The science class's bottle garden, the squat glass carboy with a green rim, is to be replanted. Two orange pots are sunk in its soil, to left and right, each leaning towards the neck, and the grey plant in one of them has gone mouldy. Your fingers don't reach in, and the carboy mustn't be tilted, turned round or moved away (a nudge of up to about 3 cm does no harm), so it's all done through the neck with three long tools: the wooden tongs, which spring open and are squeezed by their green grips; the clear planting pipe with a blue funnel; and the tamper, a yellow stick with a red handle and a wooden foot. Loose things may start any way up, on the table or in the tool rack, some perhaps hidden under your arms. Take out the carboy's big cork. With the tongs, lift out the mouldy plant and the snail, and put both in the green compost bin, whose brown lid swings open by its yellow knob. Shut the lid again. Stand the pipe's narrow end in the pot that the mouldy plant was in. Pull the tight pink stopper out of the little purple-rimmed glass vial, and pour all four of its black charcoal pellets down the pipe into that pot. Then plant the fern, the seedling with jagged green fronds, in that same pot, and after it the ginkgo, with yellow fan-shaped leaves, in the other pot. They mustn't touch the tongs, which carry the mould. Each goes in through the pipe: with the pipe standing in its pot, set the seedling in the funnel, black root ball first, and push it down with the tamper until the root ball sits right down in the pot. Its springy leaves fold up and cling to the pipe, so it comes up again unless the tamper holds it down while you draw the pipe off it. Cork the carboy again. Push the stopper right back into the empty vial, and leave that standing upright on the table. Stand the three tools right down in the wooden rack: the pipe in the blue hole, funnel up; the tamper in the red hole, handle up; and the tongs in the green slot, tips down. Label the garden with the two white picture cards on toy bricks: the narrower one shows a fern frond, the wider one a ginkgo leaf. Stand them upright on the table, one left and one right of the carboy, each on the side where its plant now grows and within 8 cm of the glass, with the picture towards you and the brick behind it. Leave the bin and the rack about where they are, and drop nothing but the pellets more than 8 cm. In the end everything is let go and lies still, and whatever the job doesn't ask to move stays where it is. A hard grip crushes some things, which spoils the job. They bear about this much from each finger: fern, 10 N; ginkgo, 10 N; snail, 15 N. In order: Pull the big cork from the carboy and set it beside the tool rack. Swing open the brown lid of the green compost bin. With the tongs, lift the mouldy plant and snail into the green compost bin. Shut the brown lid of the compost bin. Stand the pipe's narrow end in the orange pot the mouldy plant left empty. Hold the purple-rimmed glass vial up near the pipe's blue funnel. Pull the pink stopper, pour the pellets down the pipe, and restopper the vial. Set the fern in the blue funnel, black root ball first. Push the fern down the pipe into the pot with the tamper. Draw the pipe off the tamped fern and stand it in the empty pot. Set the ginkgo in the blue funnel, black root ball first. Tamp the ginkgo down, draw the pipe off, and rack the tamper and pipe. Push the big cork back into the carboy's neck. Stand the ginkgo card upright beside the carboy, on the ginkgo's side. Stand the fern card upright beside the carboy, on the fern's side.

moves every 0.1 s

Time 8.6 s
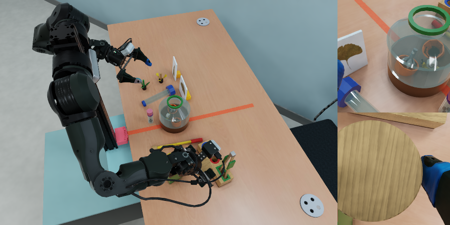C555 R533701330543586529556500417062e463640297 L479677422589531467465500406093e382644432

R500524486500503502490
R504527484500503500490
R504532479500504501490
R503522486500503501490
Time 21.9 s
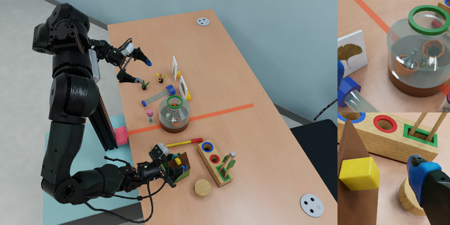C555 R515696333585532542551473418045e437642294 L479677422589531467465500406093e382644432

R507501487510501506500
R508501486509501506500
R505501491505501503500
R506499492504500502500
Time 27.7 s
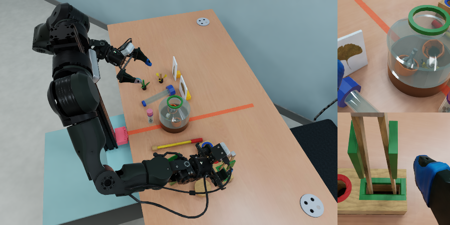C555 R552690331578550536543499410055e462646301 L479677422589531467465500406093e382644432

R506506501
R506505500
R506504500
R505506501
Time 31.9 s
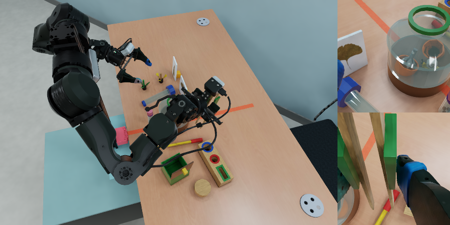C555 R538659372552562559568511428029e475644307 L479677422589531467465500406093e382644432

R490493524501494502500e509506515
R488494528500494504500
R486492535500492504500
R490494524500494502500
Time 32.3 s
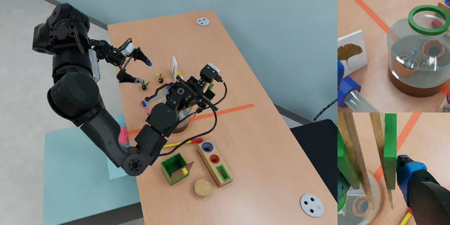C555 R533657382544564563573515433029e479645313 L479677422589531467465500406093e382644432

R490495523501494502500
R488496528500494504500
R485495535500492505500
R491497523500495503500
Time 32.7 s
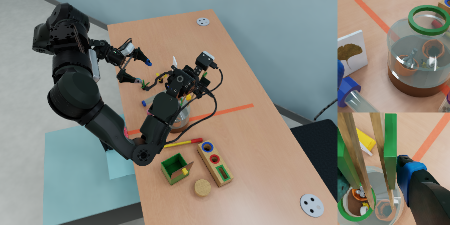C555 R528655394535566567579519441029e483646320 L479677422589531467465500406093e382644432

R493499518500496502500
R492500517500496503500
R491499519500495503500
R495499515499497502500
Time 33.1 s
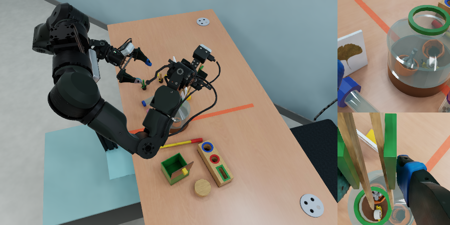C555 R525654400530566569581521445029e485645324 L479677422589531467465500406093e382644432

R496500512499498502500
R497501507
R498503504500499501500
R497505504e502496498
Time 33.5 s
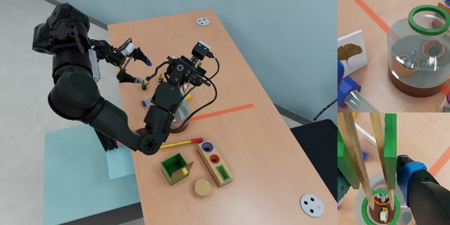C555 R523654403527567569582522447029e486645327 L479677422589531467465500406093e382644432

R496508503e501497496
R498509500
R499509498
R498508499
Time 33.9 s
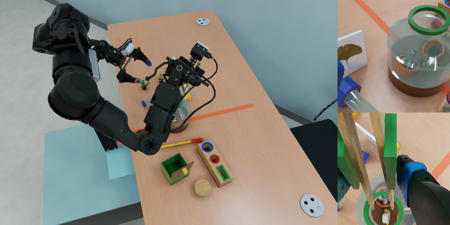C555 R523656404526567570582523447029e486645326 L479677422589531467465500406093e382644432

R498506499
R499503499
R500502499
R500502499
R500502499
R500502499
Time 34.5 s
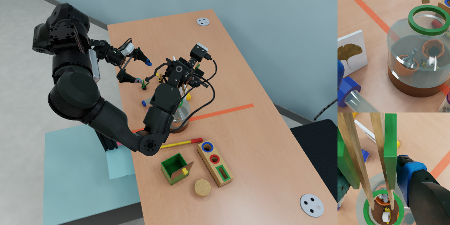C555 R522657404526567569582523447029e486645325 L479677422589531467465500406093e382644432

hold
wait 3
R497507499501499500500
R494515497502498499500
R491525496
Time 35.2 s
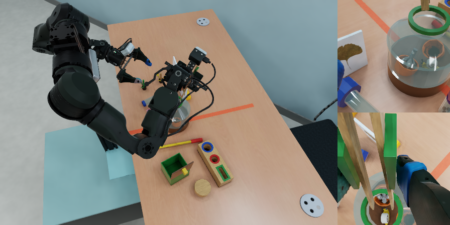C555 R521660403527566571582523448029e484647324 L479677422589531467465500406093e382644432

R489529496501499500500
R488529497
R489526497
R491521499
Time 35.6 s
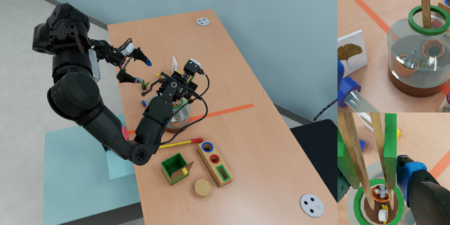C555 R518671402526565571583523449029e478650321 L479677422589531467465500406093e382644432

R495512499
R496510499
R497510499
R496512499
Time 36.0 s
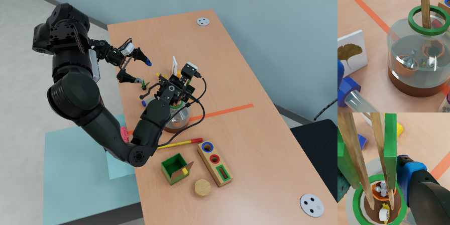C555 R516674402526565572583523449029e476652320 L479677422589531467465500406093e382644432

R497511498
R498509498
R498509498
R498509499
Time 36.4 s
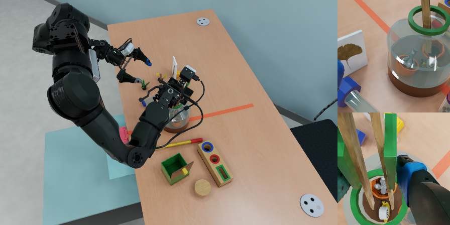C555 R515677402526565572583523449029e475652319 L479677422589531467465500406093e382644432

R498508499
R499505499
R500502499
hold
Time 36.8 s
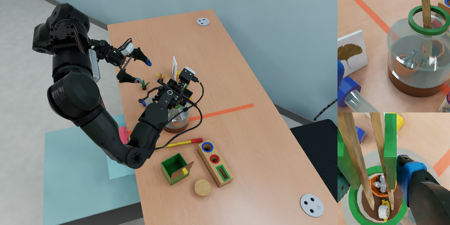C555 R515679402526565572583523449029e474653319 L479677422589531467465500406093e382644432

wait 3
R499505499
R497509498
R496513498
R496512499
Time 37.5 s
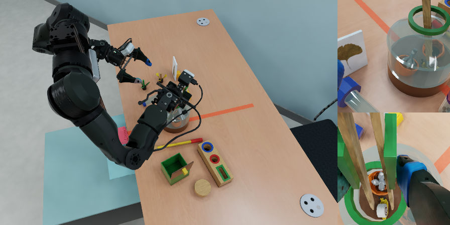C555 R514682401526565571583523449029e473653318 L479677422589531467465500406093e382644432

R496510499499500501500
R497505500
R497505500
R498506500
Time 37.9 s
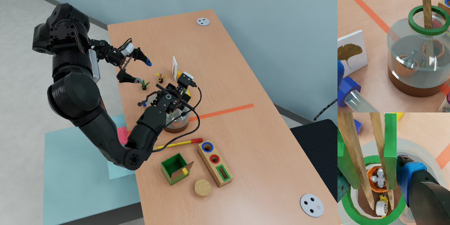C555 R513684401526565571583523449029e472654318 L479677422589531467465500406093e382644432

R497508500
R497507500
R498504500500500500483
R498502501500500500483
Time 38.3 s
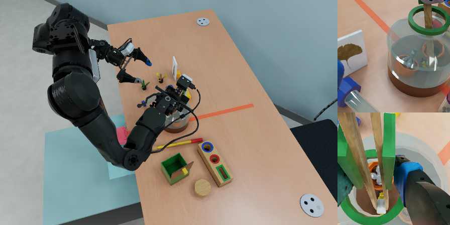C555 R513687400526566571583523448025e472654318 L479677422589531467465500406093e382644432

R499500501500500500488
R499500501500500500488
R499500501500499500488
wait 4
R505485501
R510470503
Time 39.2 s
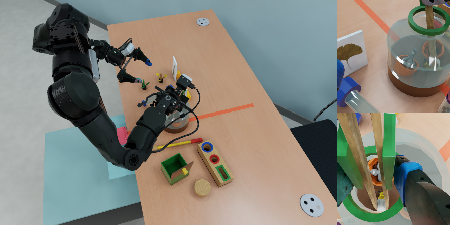C555 R512686400524568570583523449025e473654318 L479677422589531467465500406093e382644432

R515457505
R519452506502501497490
R517454506
R516454507
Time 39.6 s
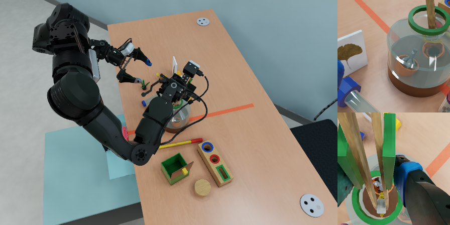C555 R518670401525568569583523449025e479650321 L479677422589531467465500406093e382644432

R515454506
R515454505
R511465501502501498490
R507477497502502498490
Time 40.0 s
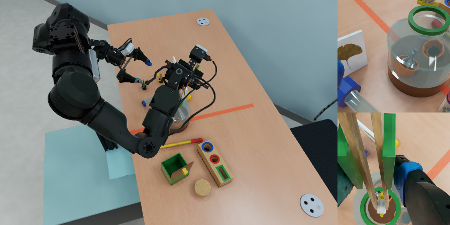C555 R522656403526566570583522449025e485645323 L479677422589531467465500406093e382644432

R500485486501504497490
R496485478501505496490
R494486470502506494490
R491489467502507494490
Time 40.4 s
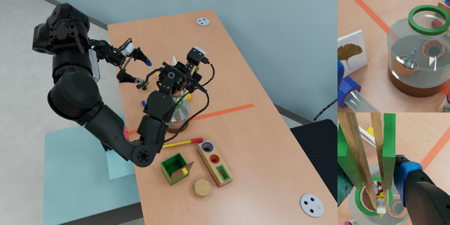C555 R521652395533564569581518444025e483644318 L479677422589531467465500406093e382644432

R490491464501507494490
R493493478501504496490
R493499477501505495490
R491504472502506494490
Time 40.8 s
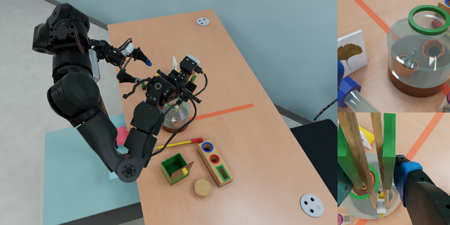C555 R518651383545560566576513437025e474643306 L479677422589531467465500406093e382644432

R490509463500507495490
R492506477500505497490
R493509478500505496490e472493482
R492511474501505495490
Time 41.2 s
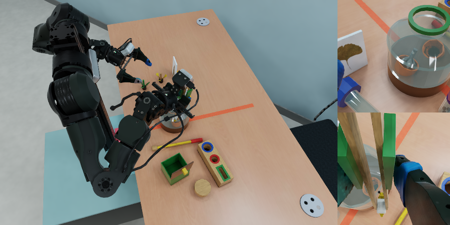C555 R516654372553556563571510431025e462639296 L479677422589531467465500406093e382644432

R490518466499506496490
R492512479499504497490
R491513479500504497490
R493512474501505494490
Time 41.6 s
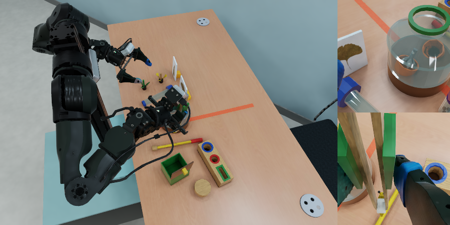C555 R513659362561552559567506426025e450632289 L479677422589531467465500406093e382644432

R489520467499506496490
R492513478499504499490
R493513477500506499490
R495513472501506495490
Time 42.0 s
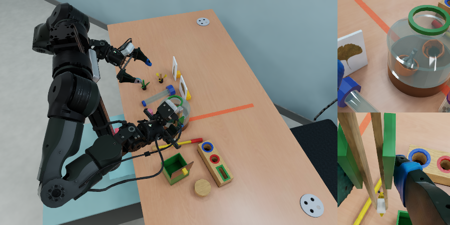C555 R511663354567549556563503423025e440629288 L479677422589531467465500406093e382644432

R491520465501508496490
R495514475500506498490
R495517479500505498490
R496520478500505495490
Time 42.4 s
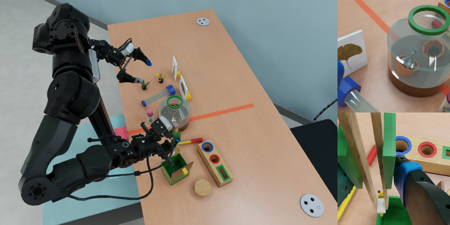C555 R508671343574544551557500418025e429629290 L479677422589531467465500406093e382644432

R495520482500505499490
R497525491
R500526497
R500524497
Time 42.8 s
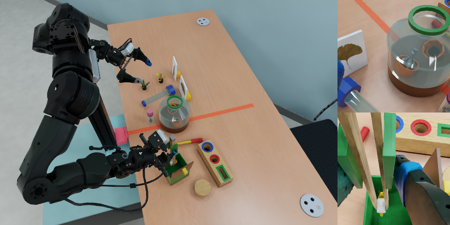C555 R507681339575545548554500416025e427632291 L479677422589531467465500406093e382644432

R501519498
R502516500
R502516499
R502512500
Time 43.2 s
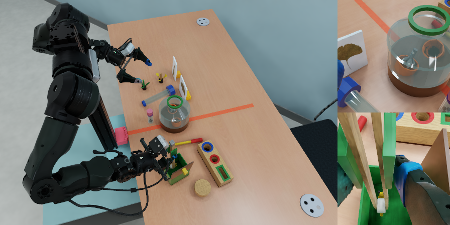C555 R507688339575545548554500416025e428636293 L479677422589531467465500406093e382644432

R502510500
R502507501
R502505500
R502505500
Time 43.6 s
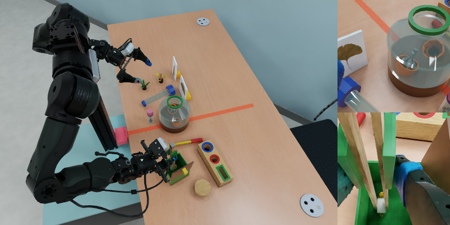C555 R507691339575545548554500416025e429638294 L479677422589531467465500406093e382644432

R501506500
R501506500
R501505500
R501503500
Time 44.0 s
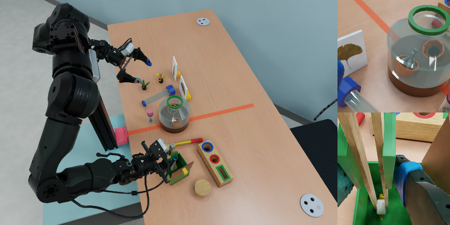C555 R507693339576543548554500416025e429639295 L479677422589531467465500406093e382644432

R500502500
hold
hold
hold
hold
